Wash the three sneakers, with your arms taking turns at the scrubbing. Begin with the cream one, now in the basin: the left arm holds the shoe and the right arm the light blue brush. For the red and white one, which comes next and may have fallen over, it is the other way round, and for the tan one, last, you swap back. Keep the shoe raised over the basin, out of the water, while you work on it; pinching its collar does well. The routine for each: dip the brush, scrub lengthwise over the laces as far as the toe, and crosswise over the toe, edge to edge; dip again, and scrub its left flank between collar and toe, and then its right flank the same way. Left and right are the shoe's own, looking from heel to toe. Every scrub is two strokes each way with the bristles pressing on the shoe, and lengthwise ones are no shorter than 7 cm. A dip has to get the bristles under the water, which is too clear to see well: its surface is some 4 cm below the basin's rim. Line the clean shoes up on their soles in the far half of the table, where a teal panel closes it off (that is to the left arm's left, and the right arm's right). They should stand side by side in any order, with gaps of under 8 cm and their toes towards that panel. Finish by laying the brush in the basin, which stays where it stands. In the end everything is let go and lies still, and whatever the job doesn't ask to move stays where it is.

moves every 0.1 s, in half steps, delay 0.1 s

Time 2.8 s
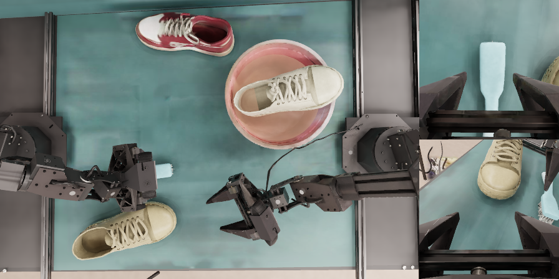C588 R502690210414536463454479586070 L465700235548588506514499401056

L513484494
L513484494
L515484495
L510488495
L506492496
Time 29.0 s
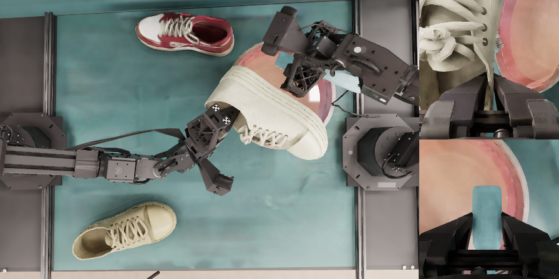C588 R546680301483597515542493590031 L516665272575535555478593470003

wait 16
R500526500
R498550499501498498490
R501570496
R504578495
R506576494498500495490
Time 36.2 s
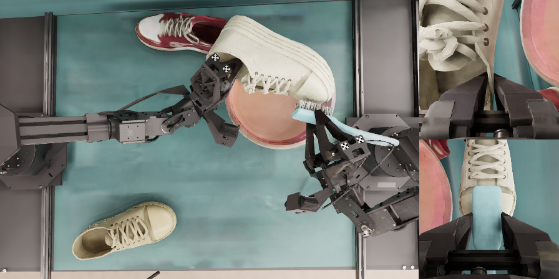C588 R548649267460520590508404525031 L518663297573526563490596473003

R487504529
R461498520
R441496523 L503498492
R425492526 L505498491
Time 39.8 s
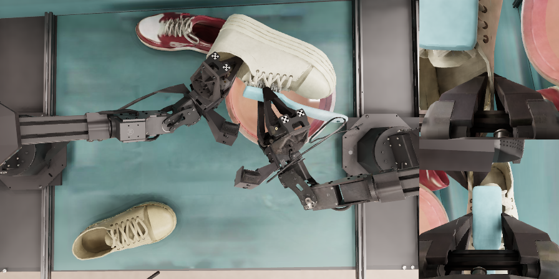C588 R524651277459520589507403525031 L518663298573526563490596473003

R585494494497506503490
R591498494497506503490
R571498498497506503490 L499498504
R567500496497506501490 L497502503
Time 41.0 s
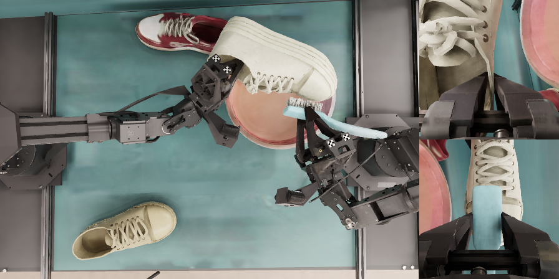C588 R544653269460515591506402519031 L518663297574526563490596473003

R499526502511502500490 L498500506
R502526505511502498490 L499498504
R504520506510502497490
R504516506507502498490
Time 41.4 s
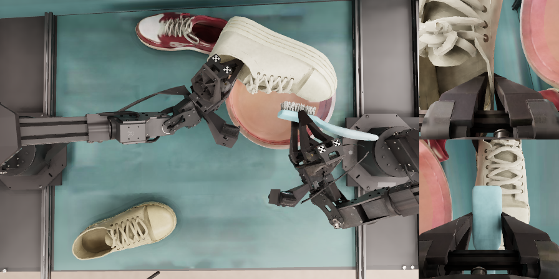C588 R543658268460509591505401512031 L518663297574526563490596473003

R506516506507502498490
R506516506507502498490
R506516506507502498490
R506512506
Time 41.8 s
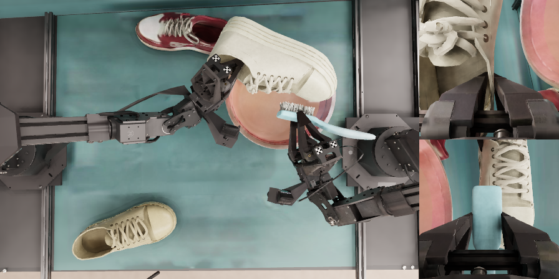C588 R543661268460505592505400508031 L518663297574526563490596473003

R506506506
R504502506
R504500506
R505500504
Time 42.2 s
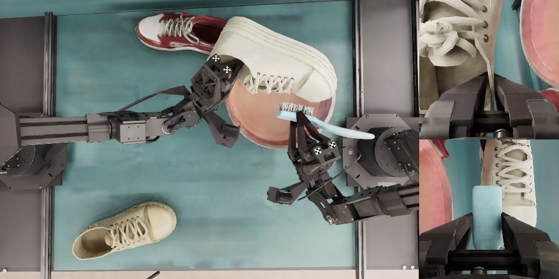C588 R543662269460504592504400506031 L518663297574526563490596473003

R504500506
R504500506
R505500504
R503500503
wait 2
R509502510502494501490
R519506519504490499490
R523504530500492500490
R523500536497496501490
R512480521490498505490
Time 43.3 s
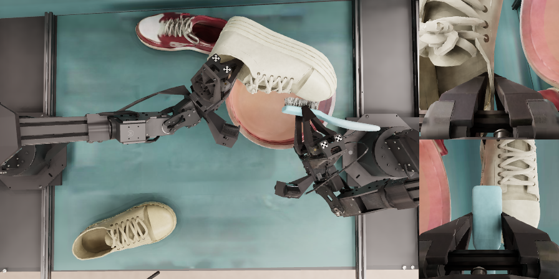C588 R546663272457503590503400505031 L518663297573526563490596473003

R502464505483498505490
R499452502479498505490 L503500491
R497444501476498506490 L503500491
R500438506474500508490 L503502491
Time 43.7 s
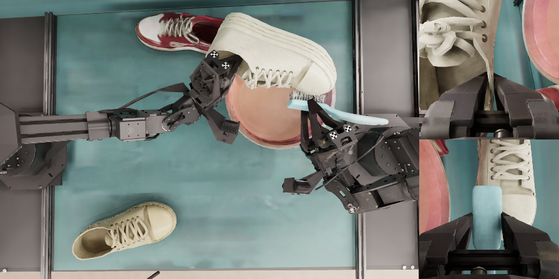C588 R548658274455511589504401514031 L517663299572525564491596472003

R500436511473500510490 L504502489
R502438518473500510490 L503502491
R505438521474500508490 L503502491
R508444526476500506490 L503500491
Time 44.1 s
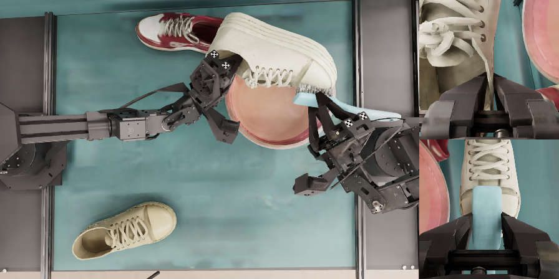C588 R549648276454523586507405530031 L517663299572526564491596472003

R509448529478500507490 L503500491
R502466518489502507490 L503500491
R496480505498504506490 L503500491
R488500492508504501490 L503500492
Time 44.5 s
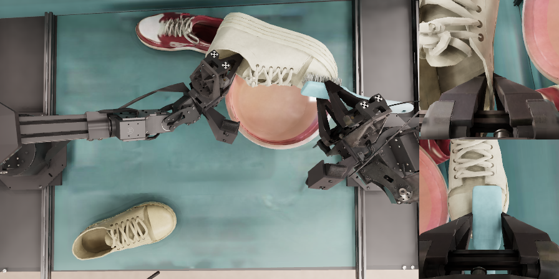C588 R550643279453532582509409540031 L517663299572526564491596472003

R483514481515502499490 L503500492
R482530479522500497490 L503500492
R484544479525498494490 L502500494
R487554483526498492490 L501500496
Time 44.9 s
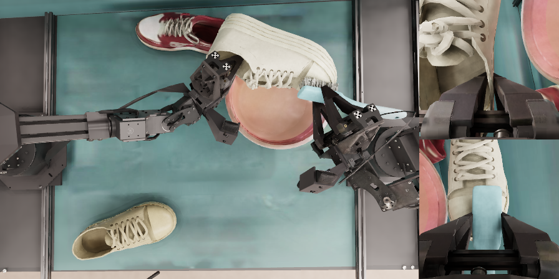C588 R549645277455525586510406533031 L518663298573526564489596473003

R490558486526500492490
R494564492526502492490 L501496496
R497566497525502490490 L502492494
R506566508523502489490 L505492493
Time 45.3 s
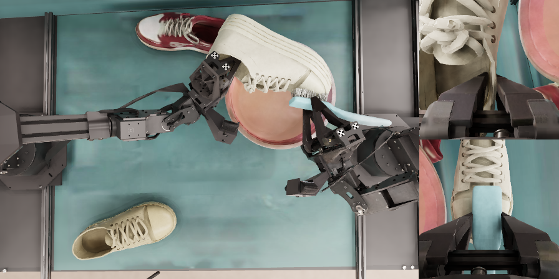C588 R547654274455510589508402515031 L517665299572527564488596473004

R513564517520504490490 L505490491
R512538515511504493490 L505492493
R509518510500506494490 L505492493
R506492506489508496490 L505492493
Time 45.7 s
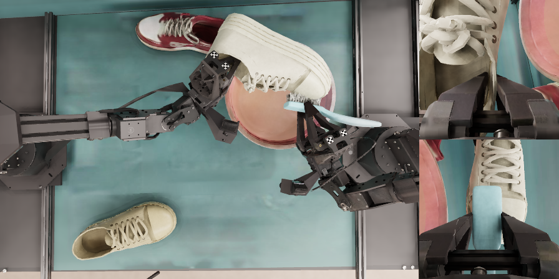C588 R547661273453501588506400504031 L517665299572527564489596473004

R505476504482506498490 L505492493
R506462506476504502490 L505492493
R506452508475504506490 L501494496
R504446512472502507490 L500496500
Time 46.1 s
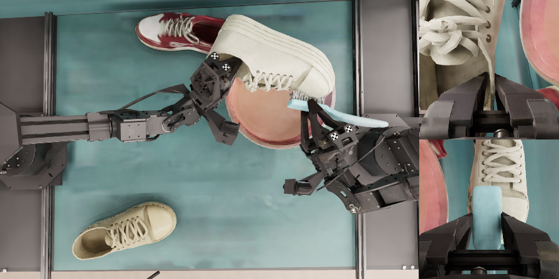C588 R548657274454510588504401514031 L518664298573526563490595472004

R503442516472502507490 L496498505
R505438521472502507490 L495504507
R508438526473502510490 L495510507
R510442531476504508490 L495512507
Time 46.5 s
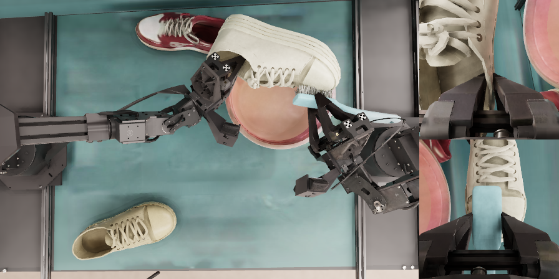C588 R549649275453524585505405530031 L518662297573525563492596472003

R513448534478504509490 L496510505
R506464524489504507490 L496510505
R499480510498506506490 L497510503
R491500497508506501490 L497508501
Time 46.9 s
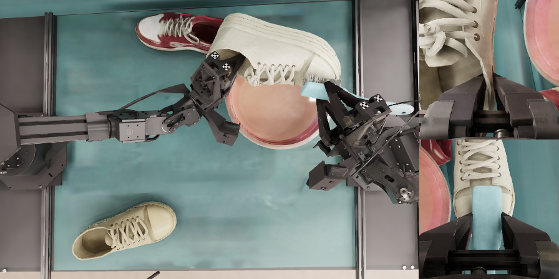C588 R550643279452532582508409540031 L518662298573525564491596473004

R486512486515504499490 L497508501
R485528482522502497490 L497506501
R485542482527500495490 L499504502
R487552483528500493490
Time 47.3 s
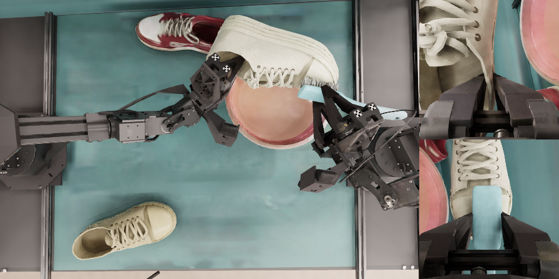C588 R550645277455526585510407534031 L518663297573526563489596473004

R488558485529500491490 L501496504
R494560492527500490490 L502494501
R499564497525502490490 L504494499
R509566512522504491490 L503492499
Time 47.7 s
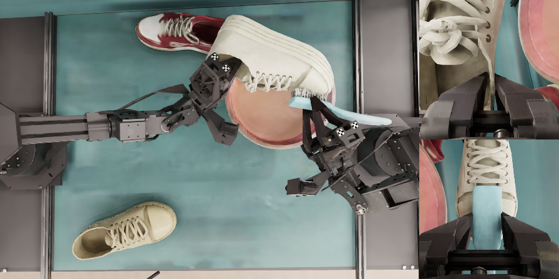C588 R547654274454510588508402515031 L517664298573527563488596473004

R514562520520504490490 L503492499
R514544520513504492490 L503492499
R511532512509508493490 L503492497
R505526504506510494490 L503492497
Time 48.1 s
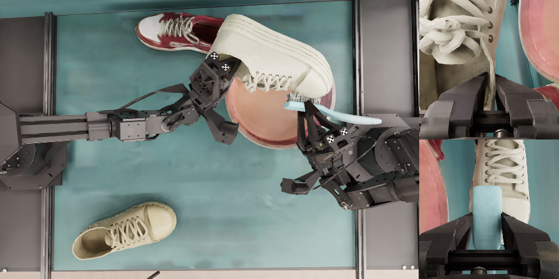C588 R547662274452501588506400504031 L517665298572526564489596473004

R499516496502508494490 L503494497
R497506490499506496490 L503494497
R492498487
R489496483 L496500505
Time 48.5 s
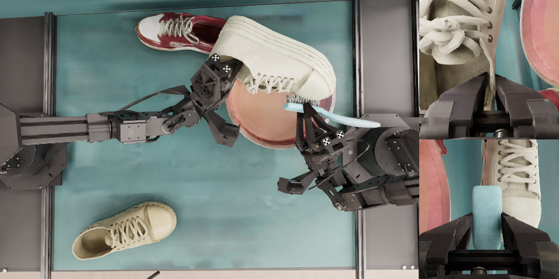C588 R547664273455500590503400502031 L518663297574525563490596473003

R489496483 L494502511
R487494483 L493502514
R486492480 L493502514
R487494483 L492502516
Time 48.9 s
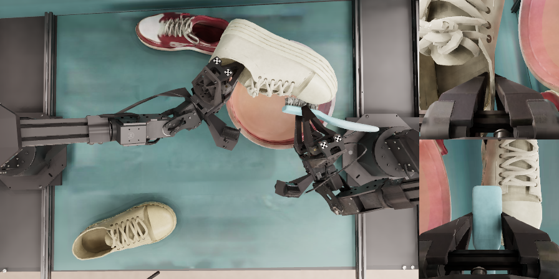C588 R546664272457501590503400502031 L519663295574526562490596473003

R491496488 L492502516
R493498491 L492500516
R494498492 L492502516
R494498492 L493502513
R494498492 L494502511
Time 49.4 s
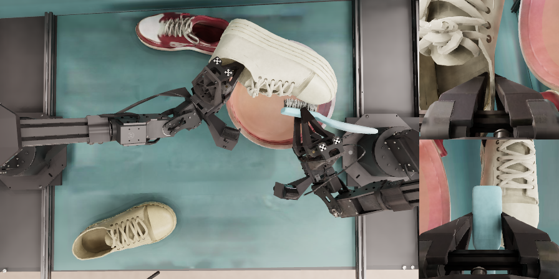C588 R546663271457501590503400502031 L519663296574526562489596473003

R496500494 L495500507
R497498497 L496500505
R499500497
hold
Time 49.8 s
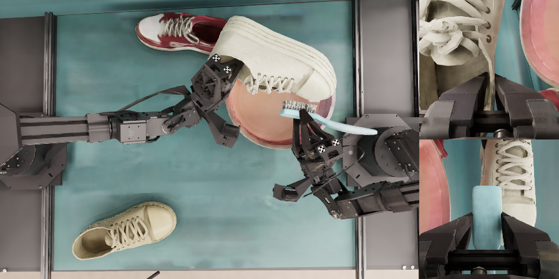C588 R545663270456501590503400502031 L518663297574526563490596473003

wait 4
R505508504485504499490 L485498501496498501497
R508518507472506496490 L471494503491494501497
R513522511462508495490 L463494497489494502497
R515522516457508495490 L460498494486494504497
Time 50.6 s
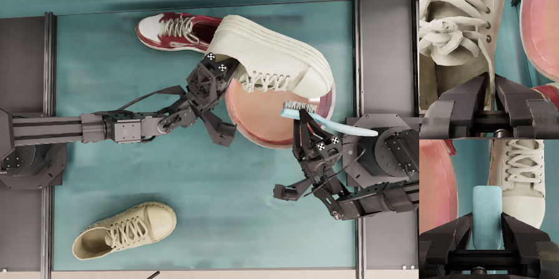C588 R546665270458510590500401512031 L515662297572528564491595470003

R517522523455510495490 L456502486485494505497
R517520525455512497490 L456508480485496507497
R515516529454512498490 L457516472484498509497
R515514531452512498490 L461524461484500509497
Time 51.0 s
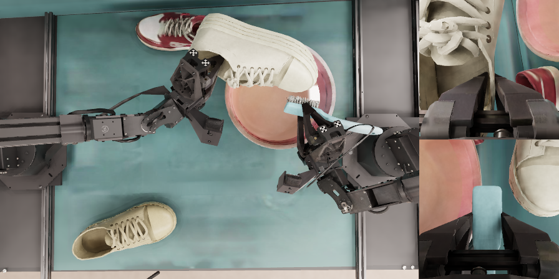C588 R549670274465535587497407537031 L506662297568535565490592461003

R512510532452512498490 L466530452483502511497
R508508532453512500490 L469534449485504514497
R503506533454512503490 L472538448484504515497
R501504532454512505490 L476542447484504515497
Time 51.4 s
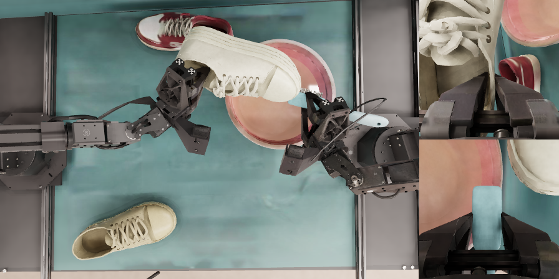C588 R551672279472557577497419559031 L499664291565543563487588454003

R497504533453512507490 L482544445484506515497
R492506533453514507490 L487548442486506516497
R487510536455514507490 L494542440486506516497
R485514535457516508490 L498540440484508515497
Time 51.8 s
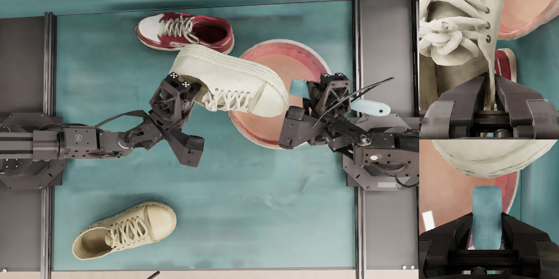C588 R553674285479577561502438579031 L495670284561554558480582446003

R480522538459516509490 L506532441483508513497
R476530536459516509490 L514524441483508511497
R475536536459514509490 L526514444485508507497
R472540537461514507490 L537508445485508505497
